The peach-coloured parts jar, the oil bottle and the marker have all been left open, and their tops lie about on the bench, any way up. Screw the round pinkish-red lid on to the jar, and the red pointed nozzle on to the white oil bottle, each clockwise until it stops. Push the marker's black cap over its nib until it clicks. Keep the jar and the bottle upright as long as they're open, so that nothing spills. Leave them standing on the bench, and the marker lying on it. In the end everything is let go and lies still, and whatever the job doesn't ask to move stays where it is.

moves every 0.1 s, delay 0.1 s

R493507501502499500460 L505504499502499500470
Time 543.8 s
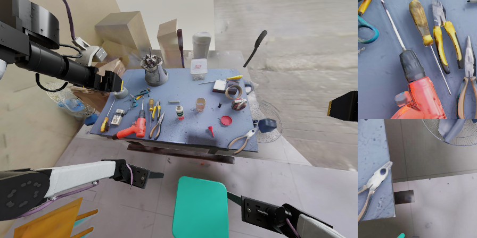C561 R598566283511589545597502474095 L428564325512586549597501475094

R486513502504498500460 L510508498505498500470
R476521503506496499469 L515513496508497499484
R471521506510496499490 L518511495511496498500
R480512508511498498495 L513503499511495498500
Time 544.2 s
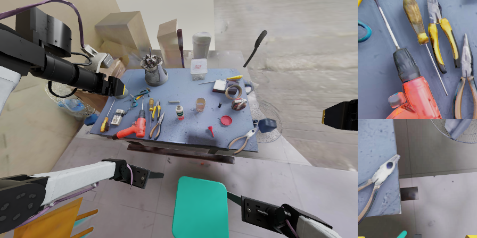C561 R594572283508589545597503477051 L431569324512586550597501474065

R481512510512499498500 L514503502513494498500
R480514513513499498500 L516507504514493498500
R473521512513497499500 L520514501514492498500
R482511511511499499500 L512505503512492498500
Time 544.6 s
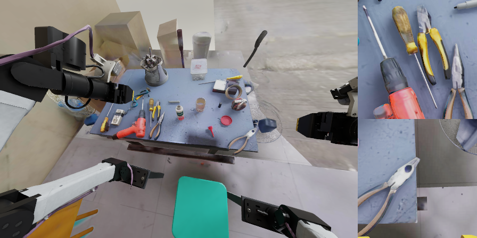C561 R585580283506586551598503483047 L437573321513581557597502475065

R483509513512500499500 L513503505515491497500
R481511514513500499500 L517507504517490497500
R473520511513498499500 L524515500518490497500
R482511510512500500500 L516507502515490497500
